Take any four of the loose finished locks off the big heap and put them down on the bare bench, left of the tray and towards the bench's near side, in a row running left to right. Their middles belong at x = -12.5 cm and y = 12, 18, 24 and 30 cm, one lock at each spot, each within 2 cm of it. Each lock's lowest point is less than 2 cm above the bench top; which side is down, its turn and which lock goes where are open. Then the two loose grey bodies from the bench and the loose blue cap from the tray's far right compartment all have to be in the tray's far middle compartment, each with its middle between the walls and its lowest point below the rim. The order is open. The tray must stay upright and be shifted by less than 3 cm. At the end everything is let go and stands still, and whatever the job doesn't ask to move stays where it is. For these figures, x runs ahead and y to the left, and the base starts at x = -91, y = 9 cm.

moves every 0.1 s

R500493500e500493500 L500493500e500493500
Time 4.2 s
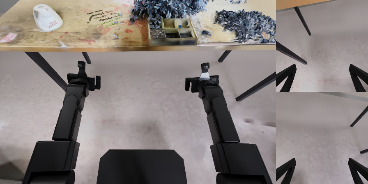C561 R579633346512556582598482498099e582606229 L434631347488554583598518503099e432606230

R499486500e500486500 L501489499e500487499
R499479500e500480500 L501482499e500480499
R499474500e500474500 L501476499e500474500
R500469500e500469500 L501471500e500470500
R499465500e500465500 L500467500e500466500
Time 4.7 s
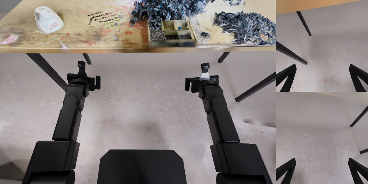C560 R579635346513556582598482497099e581608229 L435633350489554583598518502099e431608232

R500461501e500462500 L500463500e500462500
R500457502e500458500 L499460500e500458499
R500457501e500454500 L499459500e501454499
R501458501e500450499 L499460500e501450499
R501458501e499446499 L500460500e503447499
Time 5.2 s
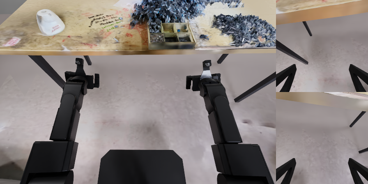C559 R575627349512557581598483497099e579604232 L430625351488555583598518503099e427603234

R501458501e497443499 L500460500e504443499
R501458501e496439499 L500460501e505439499
R501458501e495435498 L501460501e506436499
R501464501e494439498 L501466501e508439499
R501471501e492442498 L501472502e509443499
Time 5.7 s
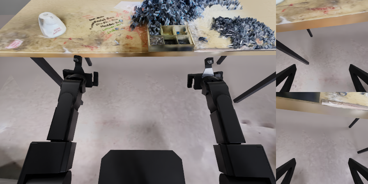C560 R575622346512557582598483498099e580602230 L430620348487554583598518503099e425602231

R501469501e492438498 L500471501e509439499
R501472500e492441498 L500473501e509442499
R501468501e492437498 L500469501e510438499
R501472501e492440498 L500473501e510441499
R501467501e492436498 L500468501e510437499
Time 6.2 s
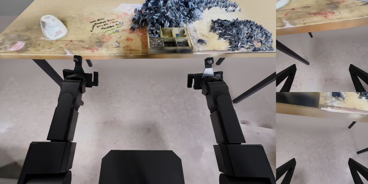C560 R577627346512557581598483497099e582607230 L433625349488555583598518502099e427607233

R501471501e492439498 L500472501e509440499
R501473501e492442498 L500474502e509443499
R501470501e492438498 L500471501e509439499
R501472500e492441498 L500473501e509442499
R501471501e492440498 L500472501e510440499
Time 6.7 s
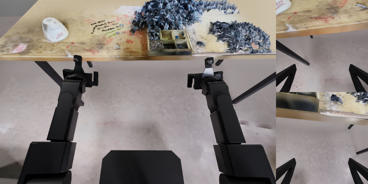C560 R576623350512557582598483498099e581604234 L432621352488554583598518503099e426603236

R501475501e492443498 L500476501e509443499
R501477501e492446498 L500478501e509446499
R501480500e492449498 L500481501e509449499
R501482499e492452498 L500483500e509452499
R501483499e493455498 L501484500e509455499
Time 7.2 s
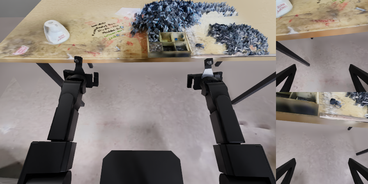C560 R578626348511556582598482498099e583605232 L433624350488554584598518503099e428604233

R500483500e493458499 L501484499e509458499
R499483500e493461499 L501484500e508461499
R498483500e493464499 L502484500e508464499
R499484499e493467499 L502484500e507467499
R501483500e495469499 L501483500e506469499
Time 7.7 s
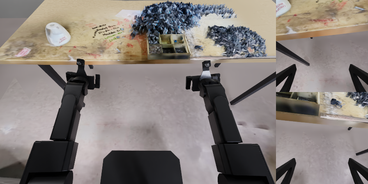C561 R577631346512556582598482498099e581607230 L433630349489554583598518502099e428607232

R501483500e496472499 L499483499e504472499
R500483500e497474500 L499484499e503474499
R499484500e498477499 L499484500e502477500
R500483500e499480500 L501484500e502480500
R501484500e499483500 L500484500e501483500
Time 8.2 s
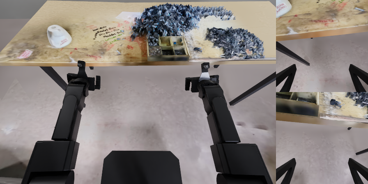C560 R579631347512556582598482497099e582604230 L435629350489555583598518502099e430604233

R501487500e499486500 L500487500e501486500
R500489501e500489500 L500489500e501489500
R499493501 L500493500
R499495501 L500496501
R500496501 L500497501
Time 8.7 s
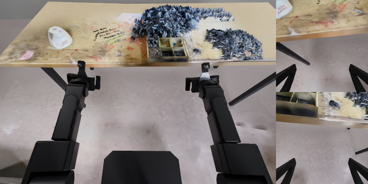C560 R576628348511557581598482498099e580601232 L432626350488555582598518503099e429601233

R500496501 L500497501
R500496501 L500497501
R500496501 L500498501
R500497501
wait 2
R503495496 L496493490495501499460
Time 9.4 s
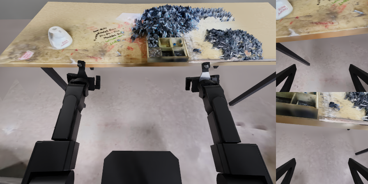C560 R576627348511556582598482498099e580601232 L432626350488555583598518503099e429601233

R506491492 L492486480490502498460
R516481482 L483472471488504497460
R524477471 L474469461484504498462
R532469465 L470465458483504500478
R531463464 L476463460484505498492
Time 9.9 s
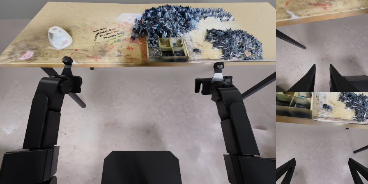C560 R583617338510557581599484499099e587599223 L427615333500579561599507491026e418597227

R529462467 L478465461484504498500
R527465469 L476468461484504499500
R520475477 L481473468487504499500e457474492
R515483483 L481479474490503501500e448465493
R508493491 L487490483493503503500
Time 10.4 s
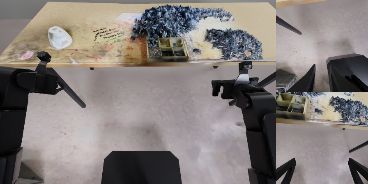C560 R592604328511555583599483498099e594595212 L417602318506591542599500485026e401587224

R505498495 L496499492497502502500
R503501497 L505504497
R503502497 L505504497
R503502497 L504504497
R503502497 L504504497
R503501497 L503503497
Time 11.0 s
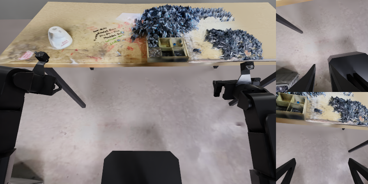C560 R593604327511556582598482498099e595595212 L417602317506591540599501484026e398585224

R502500498 L502502498
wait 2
B505498500
B509496500
B514495500
B517493500
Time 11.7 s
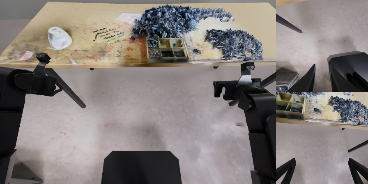C560 R594604327512556582598482498099e595595212 L417602317506592540599500484026e398585224

B519492500
B519492500
B519492500
B519492500
B519492500
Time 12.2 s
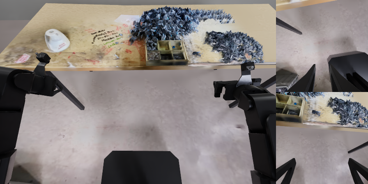C560 R596608326512556582598482498099e597598210 L419606315506592540599500484026e400588223

B520492500
B520492501
B520492501
B519492500
B519492500
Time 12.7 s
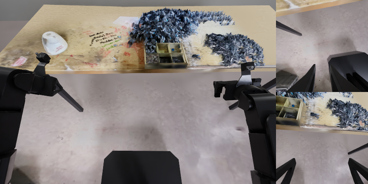C559 R595605327511556582598482499099e598596211 L419603315506592540599500484026e401586222

B519492500
B519492501
B519492501
B519492501
B519492500
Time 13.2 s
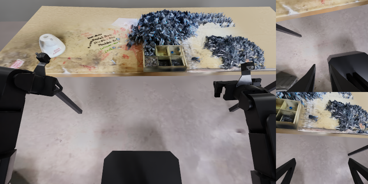C561 R592611322513556582598482497099e591602207 L416609314507592540598500482026e395592222

B519492500
B519492501
B519492501
B520492500
B520492500
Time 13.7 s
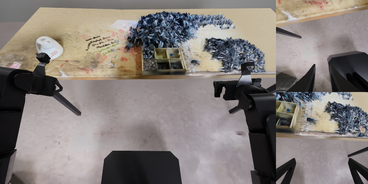C560 R595609329512556582598482498099e596599214 L419607319506592540599500483026e399589226

B520492501
B519491501
B519491500
B519491500
B519492501
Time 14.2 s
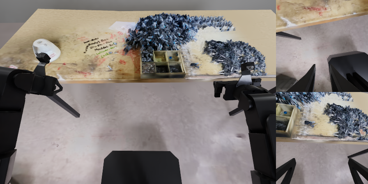C560 R595609327512556582598482497099e595599211 L419607318507592540598500483026e399590226

B519492501
B519492501
B519492500
B519492500
B519492501
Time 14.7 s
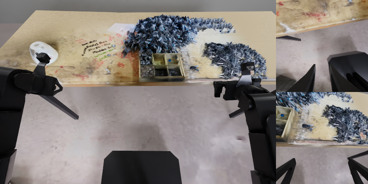C560 R597610325512556582598482498099e598600210 L421608316507592540599500483026e401590223

B520492501
B520492501
B520492500
B519492500
B519492501
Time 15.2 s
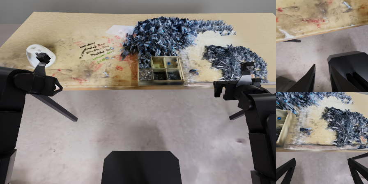C560 R592610327512556582598482497099e592601211 L416609318507592540598500483026e395591225

B519492501
B519492500
B519492500
B519492501
B519492501
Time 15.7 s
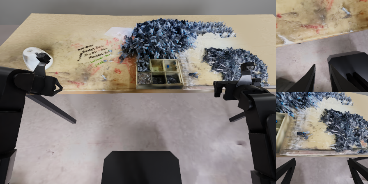C560 R596610326512556582598482498099e597600211 L420608317507592540599500483026e400590225

B519492501
B519492501
B519492500
B519492500
B520492501
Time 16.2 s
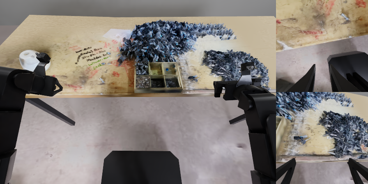C561 R595613326512556582598482497099e595604210 L418611317507592540598500483026e398594225

B520492501
B520491500
B519491500
B519491501
B519492501
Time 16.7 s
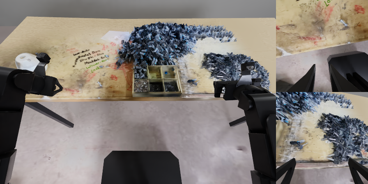C561 R594613326512556582598482498099e595604211 L418611317507592540599500483026e398594224

B519492501
B519492500
B519492500
B519492501
B519492501
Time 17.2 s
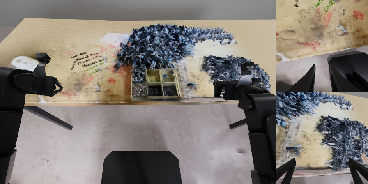C560 R594607325512556582598482498099e595598209 L418605315507592540599500483026e398588222

B519492500
B519492501
B520492501
B520492500
B520492500
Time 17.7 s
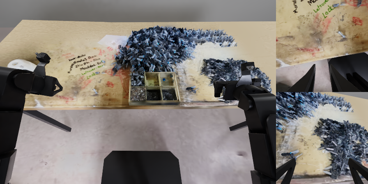C560 R596608324513556582598482497099e596598209 L420606316507592540598500482026e399588224

B519492501
B519492501
B519492501
B519492500
B519492500
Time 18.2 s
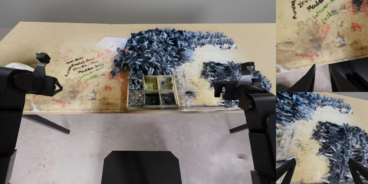C560 R591610322512556582598482498099e592600207 L415608313507592540599500483026e395590220

B519492501
B519492501
B519492500
B519492500
B519492501
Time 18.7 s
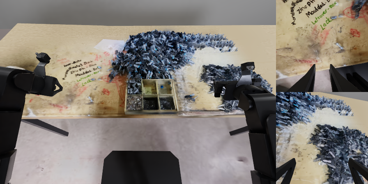C560 R594608327512556582598482497099e595599211 L418606318507592540598500483026e398589225

B520492501
B520491501
B520491501
B519491500
B519492500
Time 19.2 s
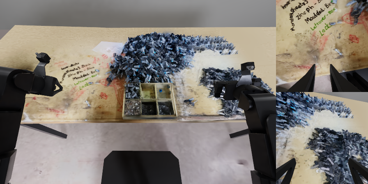C561 R597609325512556582598482498099e598599209 L421607315507592540599500483026e401589223

B519492501
B519492501
B519492500
B519492500
B519492501
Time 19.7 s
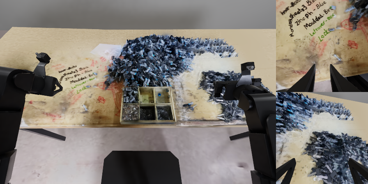C560 R596607319512556582598482498099e596597204 L420605310507592540599500483026e400587217

B519492501
B519492500
B519492500
B520492501
B520492501
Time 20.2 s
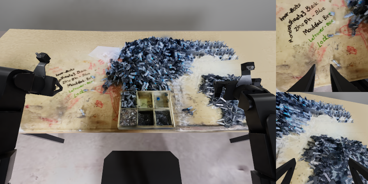C560 R595611325513556582598482497099e595601209 L419609317507592540598500482026e399591224

B520492501
B519492501
B519492500
B519492500
B519492500
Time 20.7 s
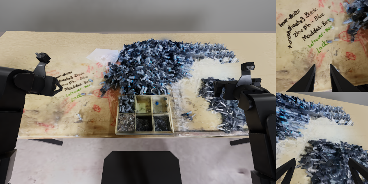C560 R595609326512556582598482498099e596600211 L419607316507592540599500483026e400590223

B519492500
B519492501
B515493501
B510495500
B506497500
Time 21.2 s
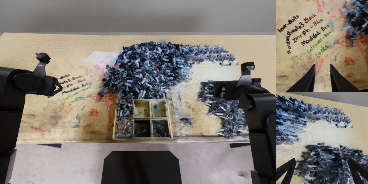C560 R599611328512556582598482497099e599602212 L423610319507592540598500482026e403592227

hold
hold
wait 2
L512499505499505501500
L524498510499509501500
L543497520499516501500e490489536
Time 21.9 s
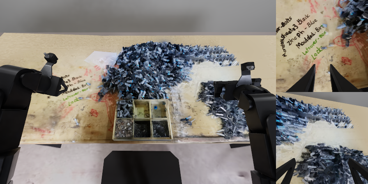C560 R599611327512556582598482497099e599602212 L428611319509592537597500477026e403592229

L552495526499521502500e490486548
L555496528499524505500
L554497529498523503500
L558499528497523502500e506482563
L560499529497523503500e514482565
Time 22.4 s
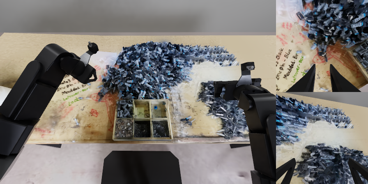C560 R599611327512556582598482497099e599602212 L457608331520593529580502440026e402586255

L560499529498524503500
L562499530498523502500
L562501529496522502500e533476563
L560500530496522503500e534467564
L550502532498521505500
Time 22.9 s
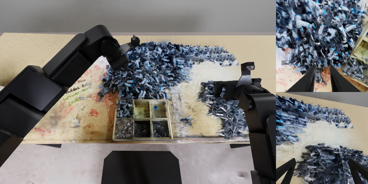C560 R599611327512556582598482497099e599602212 L492607344527595515542502409026e418576287

L551506529497519503500
L540516522497511503500e536474537
L528522517497503502500e526478526
L504526511499500504500
L496526507
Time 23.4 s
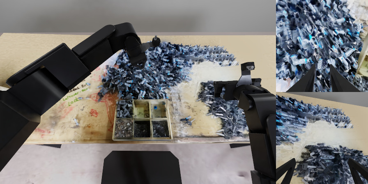C560 R599611327512556582598482497099e599602212 L508613352528596509528501404026e433568300

L496516502
L499507501e500496503
L500503500e500495503
L497503500
L496498504
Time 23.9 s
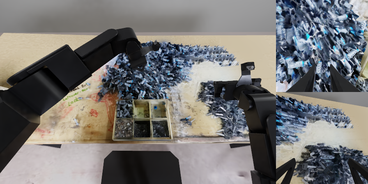C560 R599611327512556582598482497099e599602212 L508618351526596508528501404026e433567301

L496498504
L497498504
L498498503
L499499502
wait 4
L499502500500503500500
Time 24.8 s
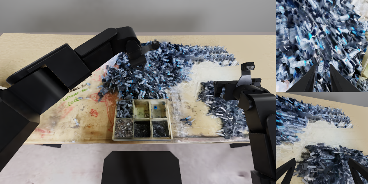C560 R599611327512556582598482497099e599602212 L508617352527596509527501404026e433567301

L497505501499505500500
L495508501499505501500
L496506501500503501500
L497506501500503501500e500491505
L498507501500504501500e500490506
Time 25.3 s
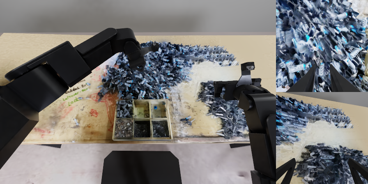C560 R599611327512556582598482497099e599602212 L508620353528596506520500402026e434565303

L493508502500505502500
L493507501
L495508500
L496508500
L497510499
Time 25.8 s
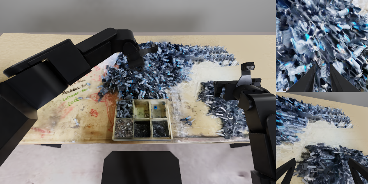C560 R599611327512556582598482497099e599602212 L507622353529596505517500401026e434563304

L499511498
L501511497
L501508497
L502506496
L504505495
